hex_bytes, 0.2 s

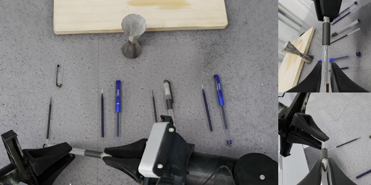R -10 581 77, -89 42 19, 31 22 93, 7. L -88 611 87, 78 29 55, 20 72 -67, 10. Camera 718, 5 95 30, 100 -6 0

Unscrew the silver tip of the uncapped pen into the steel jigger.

7FE8007EC8088066D6FFF7ED7FD7FF8057EA7F8FFF
